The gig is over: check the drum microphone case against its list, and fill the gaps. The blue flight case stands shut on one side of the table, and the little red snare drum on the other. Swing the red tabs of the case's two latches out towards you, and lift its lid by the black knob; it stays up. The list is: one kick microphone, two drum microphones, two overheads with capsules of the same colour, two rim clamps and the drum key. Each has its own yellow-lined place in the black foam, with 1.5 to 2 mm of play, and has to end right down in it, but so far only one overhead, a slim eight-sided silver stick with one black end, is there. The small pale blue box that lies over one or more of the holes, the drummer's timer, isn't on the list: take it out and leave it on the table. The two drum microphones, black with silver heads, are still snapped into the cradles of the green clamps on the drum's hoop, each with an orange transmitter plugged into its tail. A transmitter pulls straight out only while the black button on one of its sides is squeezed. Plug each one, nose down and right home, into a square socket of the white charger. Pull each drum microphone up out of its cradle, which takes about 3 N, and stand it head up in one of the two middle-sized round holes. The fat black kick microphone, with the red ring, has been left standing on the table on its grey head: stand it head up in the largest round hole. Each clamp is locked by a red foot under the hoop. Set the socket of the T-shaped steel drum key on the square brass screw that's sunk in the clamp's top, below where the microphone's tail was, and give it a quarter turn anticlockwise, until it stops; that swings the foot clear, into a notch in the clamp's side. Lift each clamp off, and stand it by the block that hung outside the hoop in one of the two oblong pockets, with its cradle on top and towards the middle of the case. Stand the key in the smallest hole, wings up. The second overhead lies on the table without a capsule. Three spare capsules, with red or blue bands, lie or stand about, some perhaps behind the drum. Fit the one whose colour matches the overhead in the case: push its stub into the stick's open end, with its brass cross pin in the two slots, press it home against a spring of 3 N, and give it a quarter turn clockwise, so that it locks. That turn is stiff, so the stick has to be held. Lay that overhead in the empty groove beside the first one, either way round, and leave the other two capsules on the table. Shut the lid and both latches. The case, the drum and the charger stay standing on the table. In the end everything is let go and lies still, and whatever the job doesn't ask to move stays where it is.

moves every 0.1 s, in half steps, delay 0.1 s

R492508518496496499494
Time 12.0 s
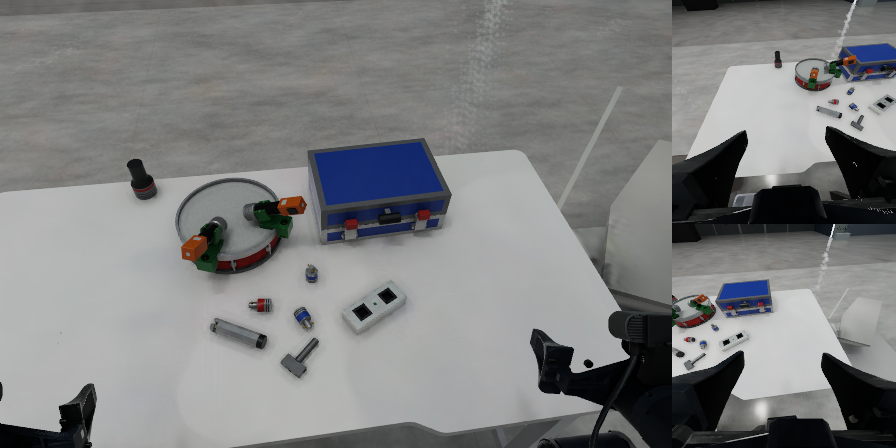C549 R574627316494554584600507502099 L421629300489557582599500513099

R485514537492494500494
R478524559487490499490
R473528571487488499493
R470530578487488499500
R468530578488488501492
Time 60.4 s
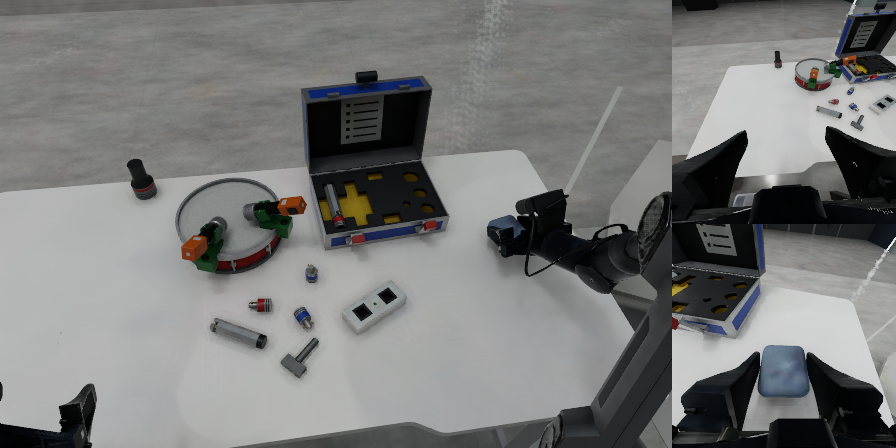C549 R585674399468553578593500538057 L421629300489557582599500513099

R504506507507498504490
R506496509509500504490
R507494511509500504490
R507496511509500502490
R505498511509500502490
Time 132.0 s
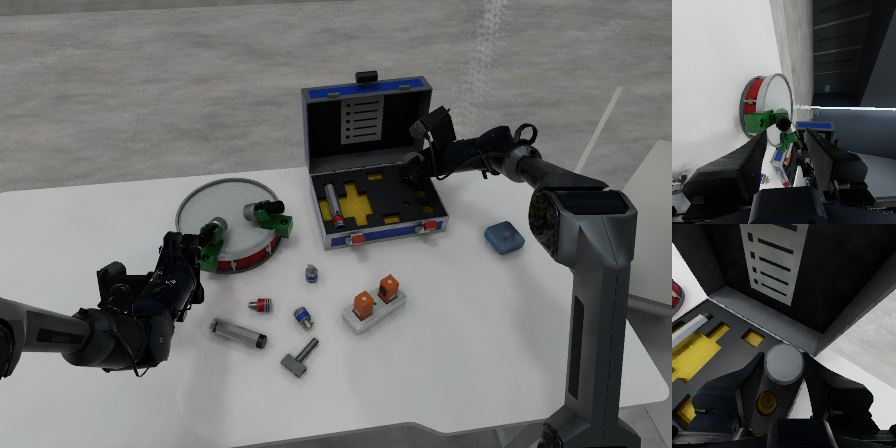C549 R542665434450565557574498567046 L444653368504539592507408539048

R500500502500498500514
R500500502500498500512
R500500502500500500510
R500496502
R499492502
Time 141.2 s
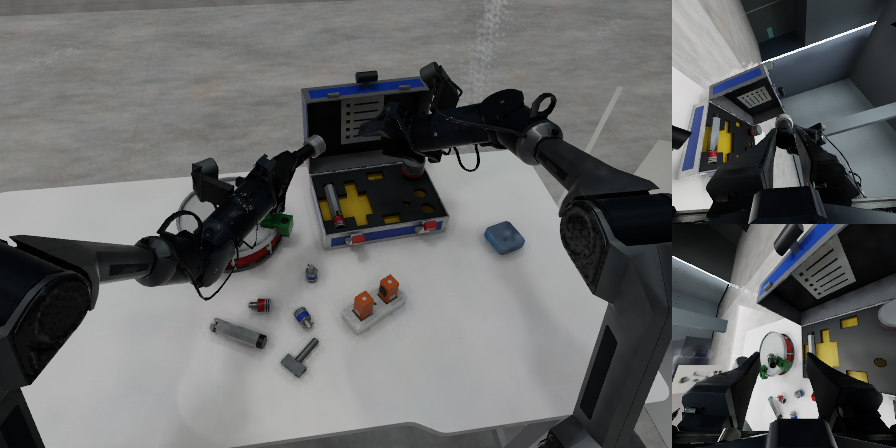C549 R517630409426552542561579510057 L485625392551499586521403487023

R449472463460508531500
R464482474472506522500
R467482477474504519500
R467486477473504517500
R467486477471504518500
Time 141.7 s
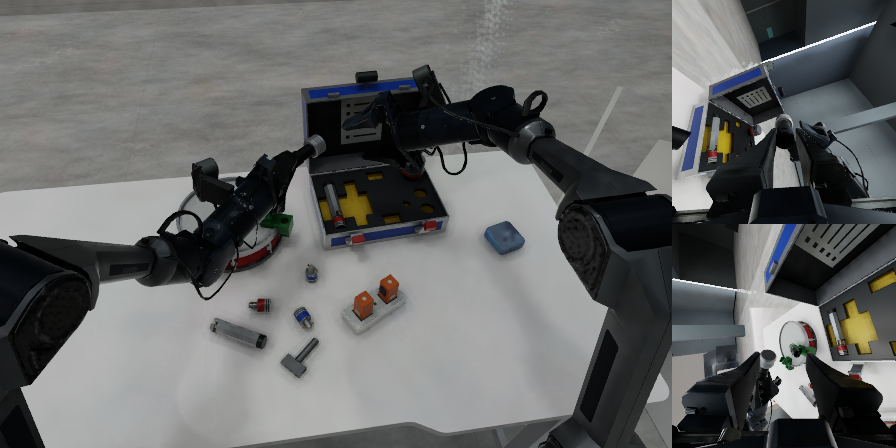C549 R509625404420548535547587488057 L485625392551499586521403486023

R468488479475502515500
R473490482479502514500
R478494485482502511500
R480498487482500511500
R482498488484500508500
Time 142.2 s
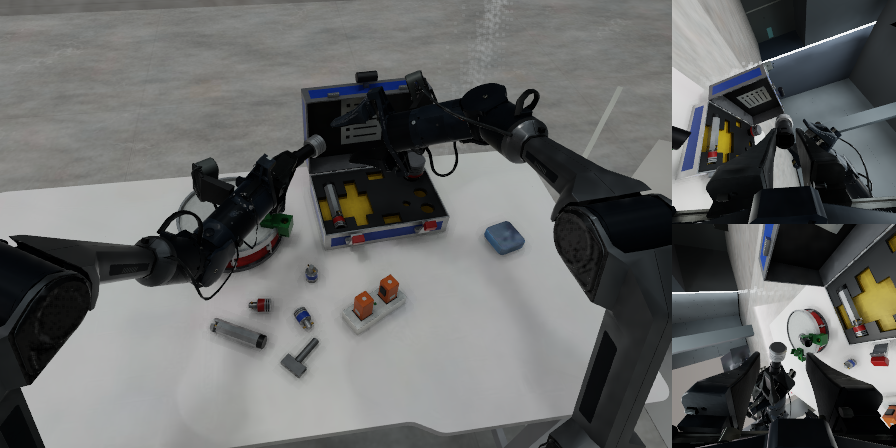C549 R504623400417546530539588473057 L485625392551499586521403486023

R481500488484500508500
R481504488484500508500
R485506491487500507500
R488508495493500504500
R491510498
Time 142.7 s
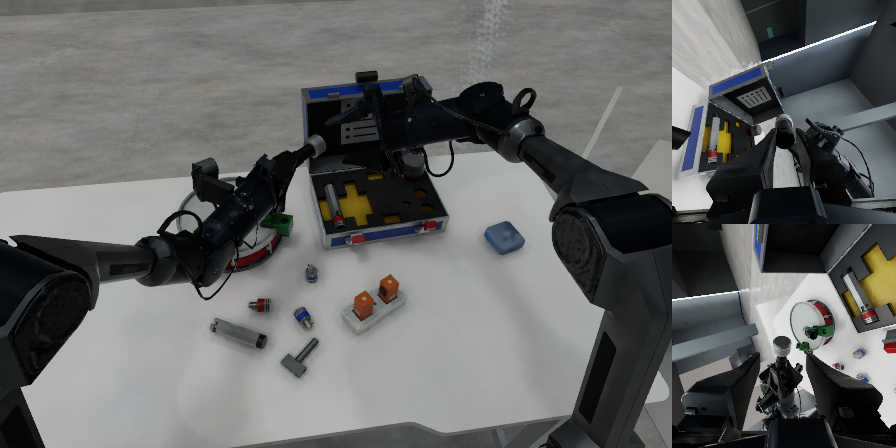C549 R502622398415545528535587466057 L485625392551499586521403486023

R493510498
R496510499
R496510501
R496510501
R498508499
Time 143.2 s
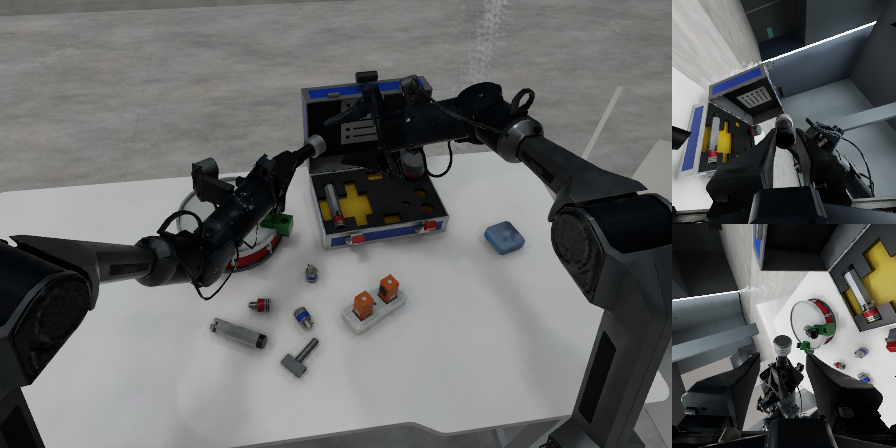C549 R501622398415545527535587465057 L485625392551499586521403486023

R500506500
hold
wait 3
R490502502500500500494
R483504506500500500494
R471508509500500500494
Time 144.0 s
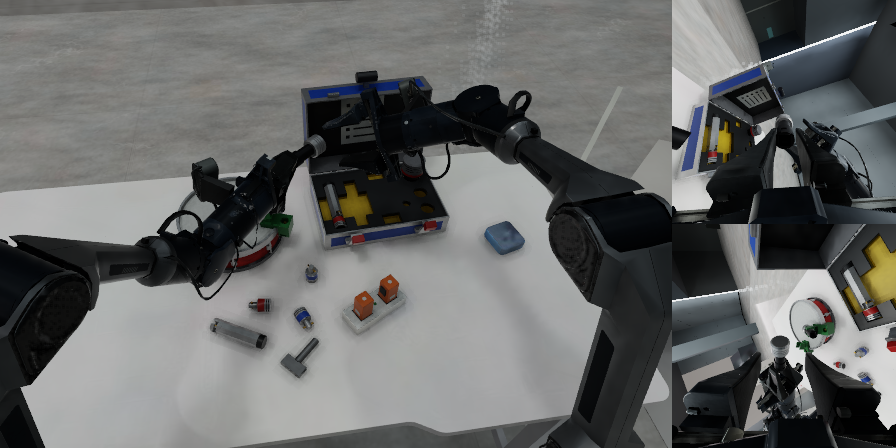C549 R500624398415545525535586464051 L485625392551499586521403486023

R466506513
R469504514
R479500514
R485498512
R486498512
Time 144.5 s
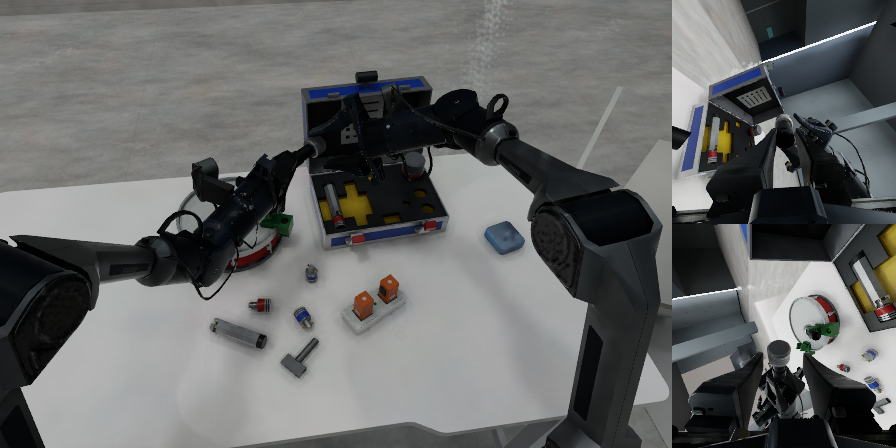C549 R495626399414545525535586463049 L485625392551499586521403486023

R486500510
R484500510
R488498509
R490498509
R492496508
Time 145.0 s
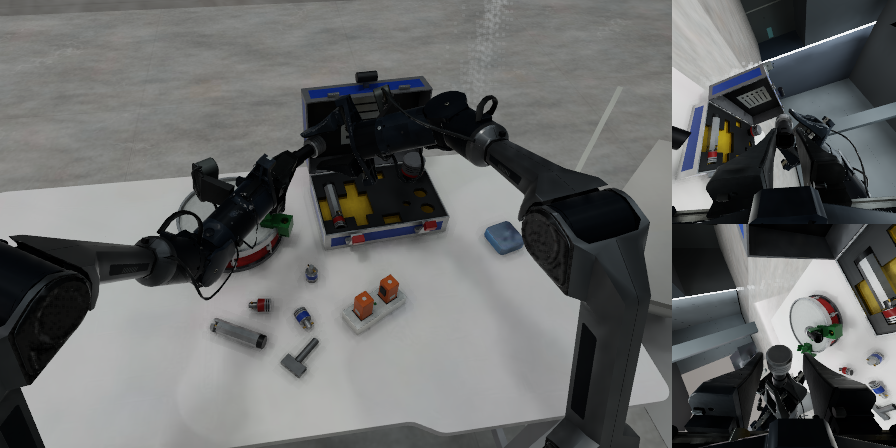C549 R492628400414546525535586463049 L485625392551499586521403486023

R494496508
R498494507
R500492506502502500460
R500490506502502500460
R501494504500500500466
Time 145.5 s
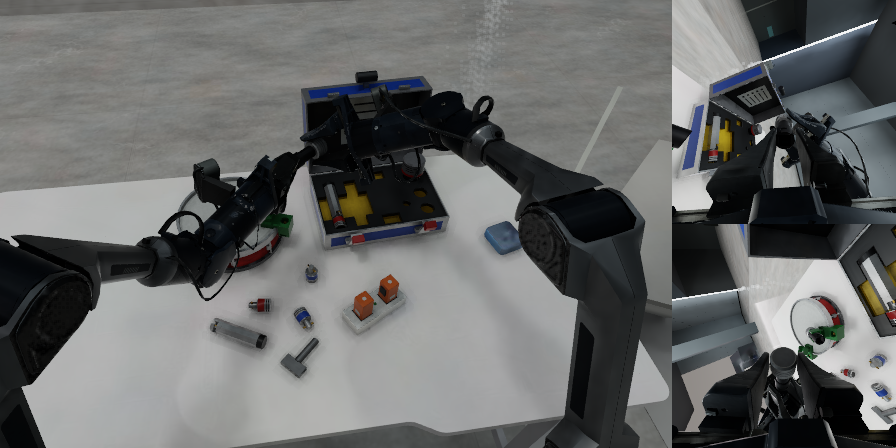C549 R491628401415545525535586463033 L485626391551499586521403487023

R500496502500500500468
R500496502500500500468
R500498502500500500468
hold
hold
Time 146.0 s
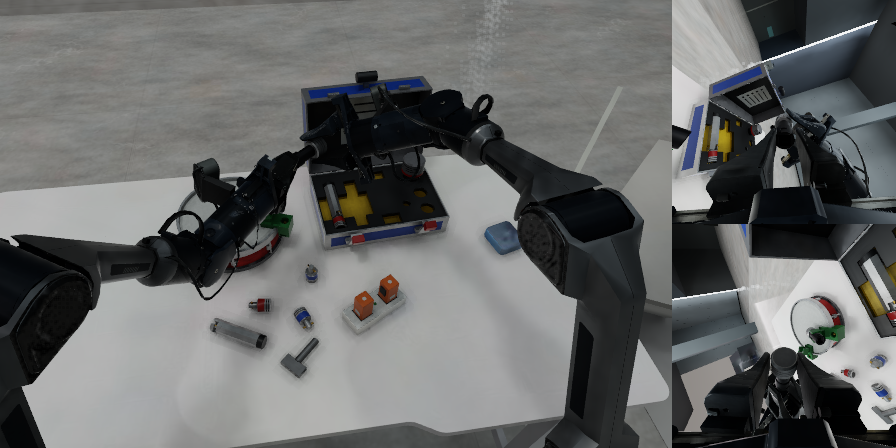C549 R491628401415546525535586464032 L485625392551499586521403487023

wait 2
L498500499500498502520
L496498501500498502520
L496500501500498502516
L498506500
R500496500 L498508500
